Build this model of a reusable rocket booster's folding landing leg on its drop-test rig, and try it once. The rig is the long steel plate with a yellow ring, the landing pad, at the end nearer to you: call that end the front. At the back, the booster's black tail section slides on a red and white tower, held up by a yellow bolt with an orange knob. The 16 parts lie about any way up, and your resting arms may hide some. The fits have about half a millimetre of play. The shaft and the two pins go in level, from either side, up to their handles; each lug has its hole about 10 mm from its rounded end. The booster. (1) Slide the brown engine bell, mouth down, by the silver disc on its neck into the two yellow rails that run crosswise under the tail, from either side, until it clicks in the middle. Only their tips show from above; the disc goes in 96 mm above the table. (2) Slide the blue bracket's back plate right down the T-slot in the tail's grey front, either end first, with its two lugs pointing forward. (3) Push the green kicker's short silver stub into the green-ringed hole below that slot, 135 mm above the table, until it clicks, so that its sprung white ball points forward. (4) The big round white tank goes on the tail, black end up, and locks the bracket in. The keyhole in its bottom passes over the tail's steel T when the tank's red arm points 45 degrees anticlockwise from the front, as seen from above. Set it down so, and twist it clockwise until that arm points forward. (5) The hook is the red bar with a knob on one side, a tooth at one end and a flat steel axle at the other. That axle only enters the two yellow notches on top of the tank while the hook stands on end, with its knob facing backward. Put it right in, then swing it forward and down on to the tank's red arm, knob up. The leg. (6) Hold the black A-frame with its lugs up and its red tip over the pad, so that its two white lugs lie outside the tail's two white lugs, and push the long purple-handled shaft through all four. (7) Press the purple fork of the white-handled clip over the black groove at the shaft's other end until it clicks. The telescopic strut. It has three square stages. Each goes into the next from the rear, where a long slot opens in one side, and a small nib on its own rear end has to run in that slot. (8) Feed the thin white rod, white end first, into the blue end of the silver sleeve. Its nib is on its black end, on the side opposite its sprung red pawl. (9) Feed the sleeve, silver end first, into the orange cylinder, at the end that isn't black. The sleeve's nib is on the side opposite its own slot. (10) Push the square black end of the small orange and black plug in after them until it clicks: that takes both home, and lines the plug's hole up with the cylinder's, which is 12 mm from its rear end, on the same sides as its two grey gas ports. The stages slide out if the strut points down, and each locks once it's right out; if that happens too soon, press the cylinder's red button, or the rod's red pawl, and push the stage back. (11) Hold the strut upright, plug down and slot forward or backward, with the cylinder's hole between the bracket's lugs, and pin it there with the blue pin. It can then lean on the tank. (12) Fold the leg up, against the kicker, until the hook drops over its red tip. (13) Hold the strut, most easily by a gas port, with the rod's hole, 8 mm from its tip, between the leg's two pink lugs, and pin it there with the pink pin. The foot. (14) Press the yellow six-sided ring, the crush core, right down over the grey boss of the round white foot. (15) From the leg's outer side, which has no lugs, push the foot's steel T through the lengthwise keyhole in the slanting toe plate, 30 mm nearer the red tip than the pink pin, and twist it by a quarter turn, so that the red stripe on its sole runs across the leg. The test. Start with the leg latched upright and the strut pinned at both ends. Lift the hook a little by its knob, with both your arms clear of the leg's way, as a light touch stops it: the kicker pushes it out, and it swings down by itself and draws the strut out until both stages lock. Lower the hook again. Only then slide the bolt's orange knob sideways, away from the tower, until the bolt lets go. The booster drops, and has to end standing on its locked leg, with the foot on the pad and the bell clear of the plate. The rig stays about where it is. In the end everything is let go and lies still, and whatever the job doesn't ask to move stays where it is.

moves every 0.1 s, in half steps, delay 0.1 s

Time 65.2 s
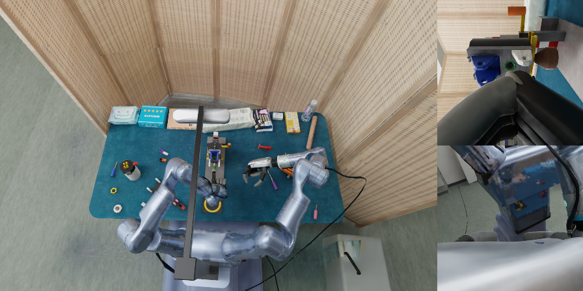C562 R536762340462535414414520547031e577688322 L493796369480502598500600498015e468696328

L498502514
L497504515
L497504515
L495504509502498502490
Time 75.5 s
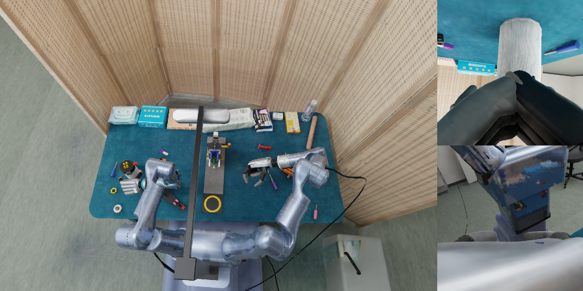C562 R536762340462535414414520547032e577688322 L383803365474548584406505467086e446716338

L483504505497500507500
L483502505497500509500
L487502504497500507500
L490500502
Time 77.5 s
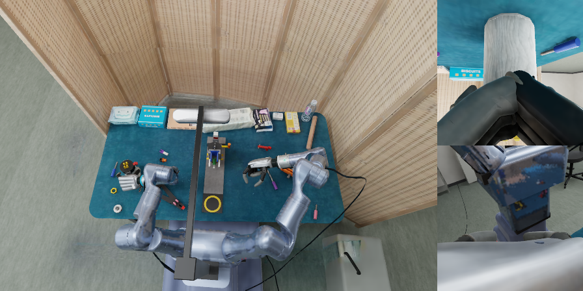C562 R536762340462535414414520547032e577688322 L378807372471549582405499468086e442725336

L496502511
L496504513
L496506513
L497502509500500500460
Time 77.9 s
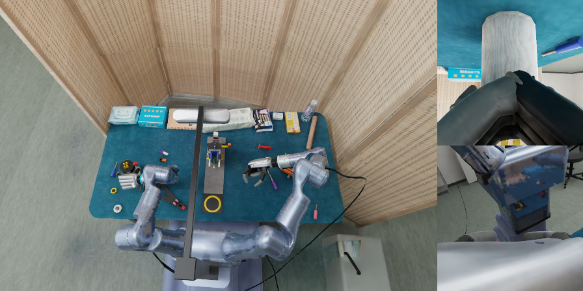C562 R536762340462535414414520547032e577688322 L377808373471549582405499468086e442726336

L499498504500500500460
L500498502500500500460
L500498502500500500460
L500498502500500500460
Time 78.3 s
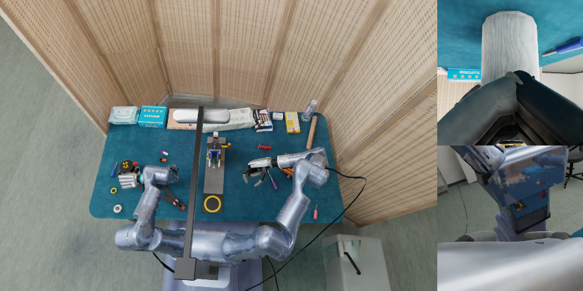C562 R536762340462535414414520547032e577688322 L377808374472549582405499468071e441726336

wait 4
L500474500502498500490
L500448500504498497490
L502460500510494488490
L505486495516488477490
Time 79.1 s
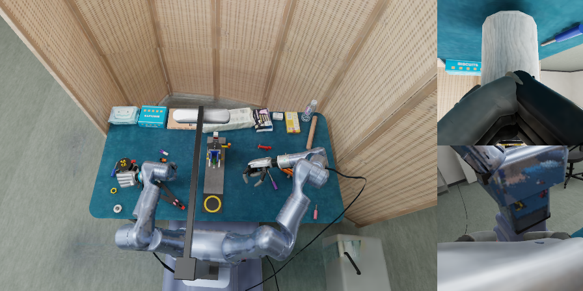C562 R536762340462535414414520547032e577688322 L376802374470547583406502466071e441719338

L507498493519486472490
L505496495521486472490
L507496495519486472490
L510494496519484472490
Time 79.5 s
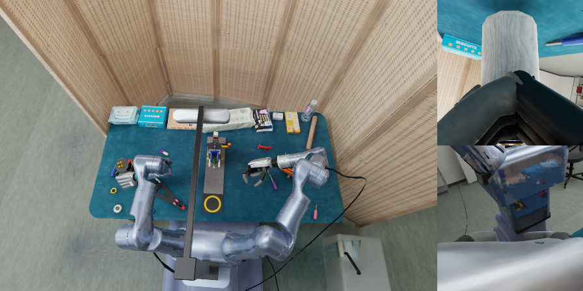C562 R536762340462535414414520547032e577688322 L377799373469539587413525458071e436708340

L512494498519484472490
L512496498519484472490
L513496496518482473490
L513494494518482473490
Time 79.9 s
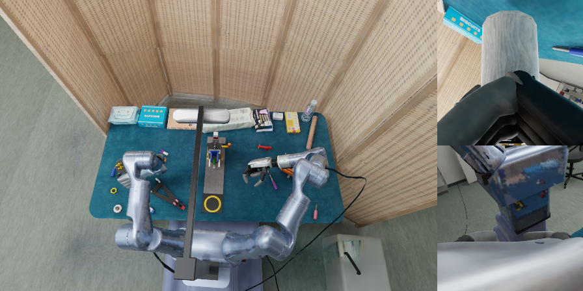C562 R536762340462535414414520547032e577688322 L378797374465532588425547453071e431697340

L513494496518482473490
L513496496518482473490
L515494495518478473490
L517494495515478471490
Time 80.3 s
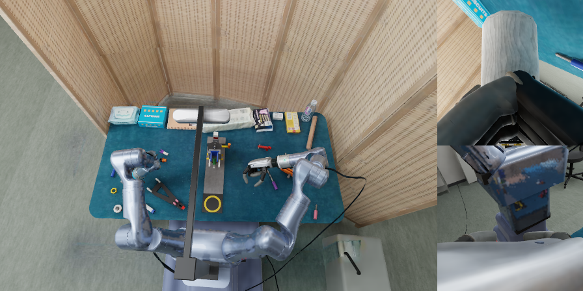C562 R536762340462535414414520547032e577688322 L381795373458527587443567452071e424689337

L518492499518480473490
L518492499518480473490
L520492497513478471490
L520490497513478471490
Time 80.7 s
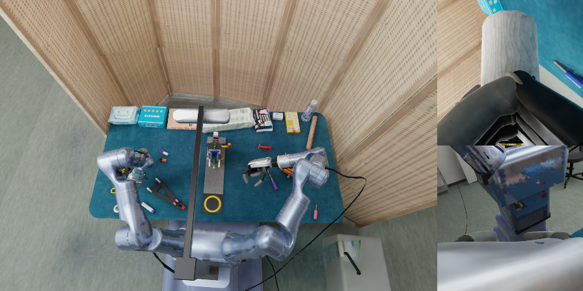C562 R536762340462535414414520547032e577688322 L384793373450526583466581453071e416682334

L522490500516478473490
L524492500514476473490
L525490502513476471490
L523488502513476471490
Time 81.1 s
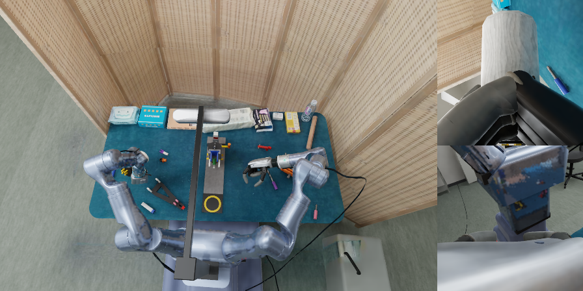C562 R536762340462535414414520547032e577688322 L389791372441530575494591459071e408677328

L525488502512476474490
L527488501512476474490
L527486503511476472490
L527486503509476472490
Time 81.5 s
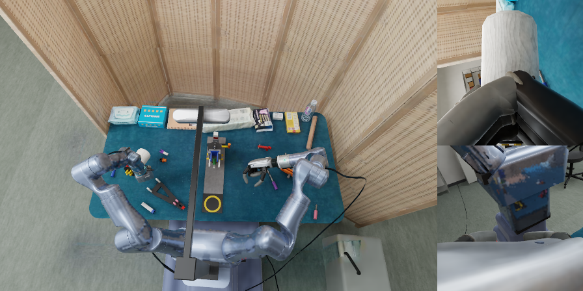C562 R536762340462535414414520547032e577688322 L393788372434537566519593467071e401674322

L529486505509476472490
L529486505509476472490
L529484505507474472490
L530484507505474473490
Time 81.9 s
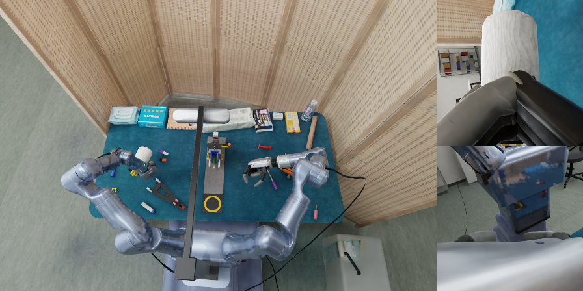C562 R536762340462535414414520547032e577688322 L399786372431546557540589477071e395673318

L532484507506476475490
L529482505506474475490
L531482505505474473490
L532482507503474473490
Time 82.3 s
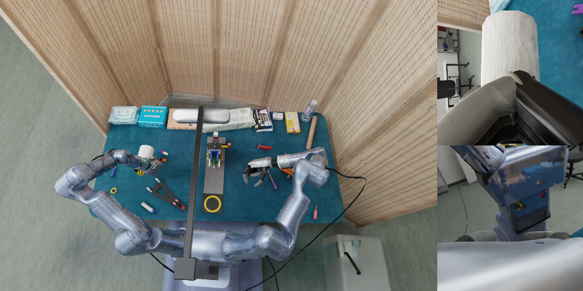C562 R536762340462535414414520547032e577688322 L405782373432558545560579489071e391673313

L534482508503474473490
L534482508503474473490
L532482507502476475490
L527484505500480480490
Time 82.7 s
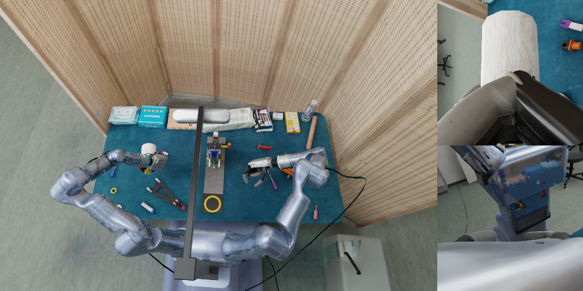C562 R536762340462535414414520547032e577688322 L412779374437570533575566503071e388674310

L521488506501484484490
L511494504501490492490
L509496503499492494490
L513494504501492492490
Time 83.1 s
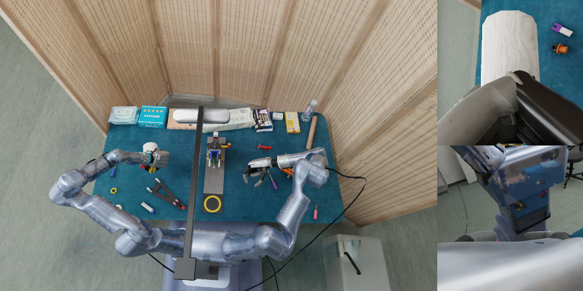C562 R536762340462535414414520547032e577688322 L416777374441576526580559511071e386674308

L513492506500492490490
L511494502500490490490
L511494502501490492490
L513494502499492492490
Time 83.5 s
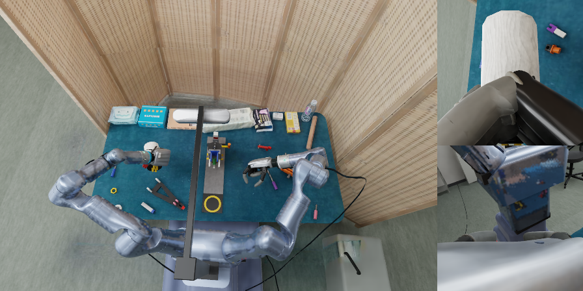C562 R536762340462535414414520547033e577688322 L419776375445581522584553516071e386675308

L507496503499496496490
hold
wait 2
L517492503500486488490
L534484506498476476490
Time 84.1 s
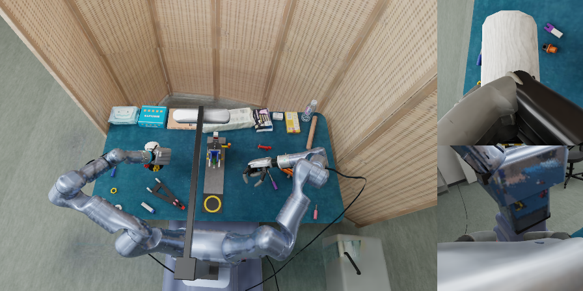C562 R536762340462535414414520547033e577688322 L420775375447583520585550519071e385675308

L540480509497474474490
L540480507495474474490
L542480507495474474490
L542480507495474474490
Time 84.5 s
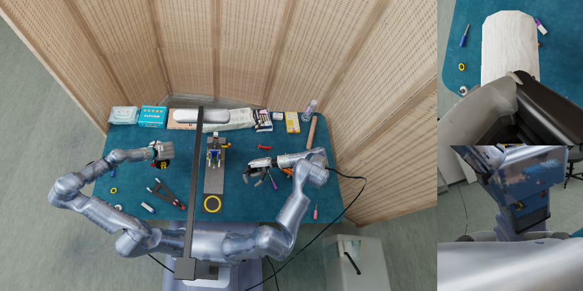C562 R536762340462535414414520547033e577688322 L428771376461592508587534535071e384676306

L542480509495474474490
L544480508495474474490
L544480508494474477490
L544480508494474477490
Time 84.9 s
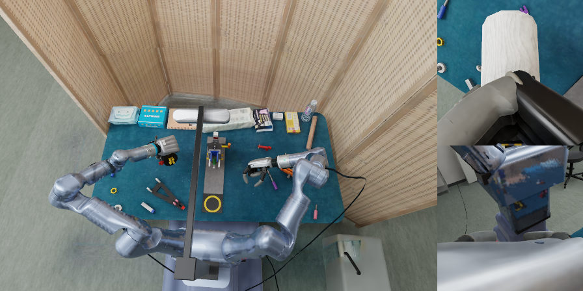C562 R536762340462535414414520547033e577688322 L438766378481598496583519553071e383677306

L546478510496474476490
L548478508494474475490
L546480508494472475490
L544480510494472477490
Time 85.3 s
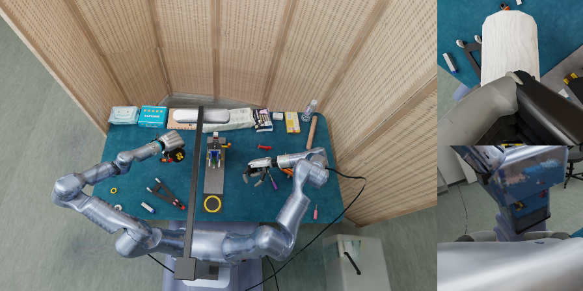C562 R536762340462535414414520547033e577688322 L447762380500599489572507569071e383679308

L546478508492474477490
L548478510494474477490
L548478510494472479490
L548478510494472479490
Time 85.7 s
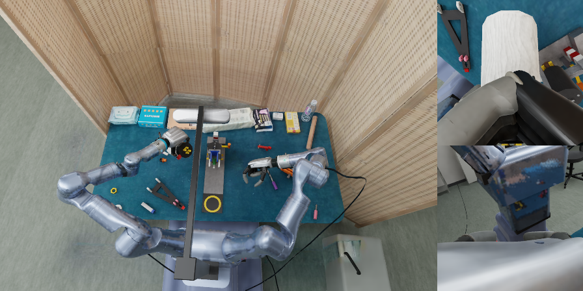C562 R536762340462535414414520547033e577688322 L455759382518597485559501581071e384681311

L549476512494472479490
L548478510494472479490
L546478510497472480490
L546480510494472479490
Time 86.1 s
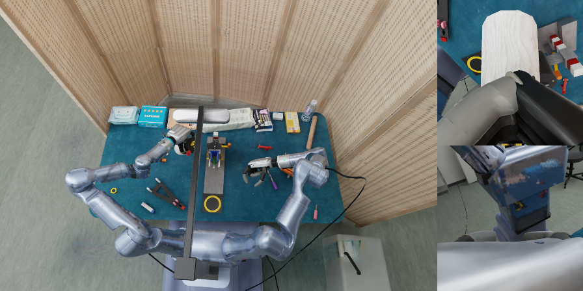C562 R536762340462535414414520547033e577688322 L464754384537592487540498592071e387685317

L544480510495470481490
L543480511497470480490
L543480511499470482490
L541482511497468482490
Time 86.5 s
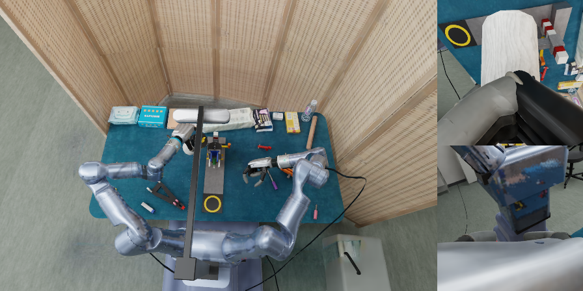C562 R536762340462535414414520547033e577688322 L473751386553585493518497598071e394689325

L541482511499468482490
L537484512501468484490
L535486512501468484490
L534486510501466484490
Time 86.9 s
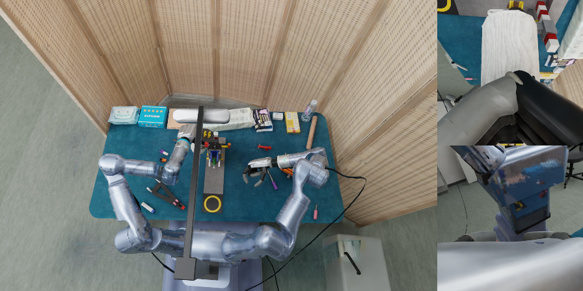C562 R536762340462535414414520547033e577688322 L481748388564576506493498600071e408694334

L530488511502466486490
L528490511503466485490
L524492512505466485490
L524494510505466485490
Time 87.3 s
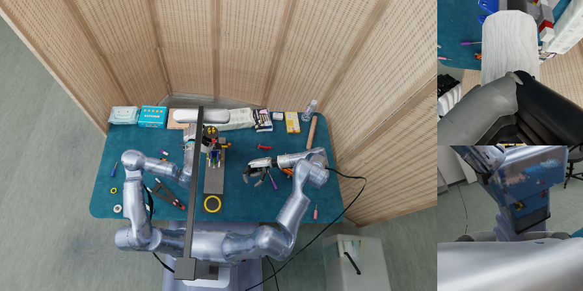C562 R536762340462535414414520547033e577688322 L488746390570568523469499595071e424698339

L520496509508466486490
L518496509508466486490
L512500508510466486490
L510502508512466486490
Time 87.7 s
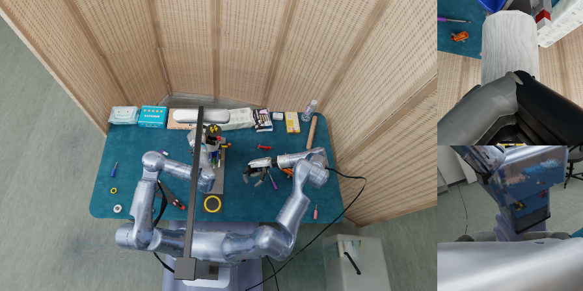C562 R536762340462535414414520547033e577688322 L492746392569556546444500583071e441703339

L505512503507478493490e547502490
L500514502504490497490e523490494
L497512505504494499490
L500512502
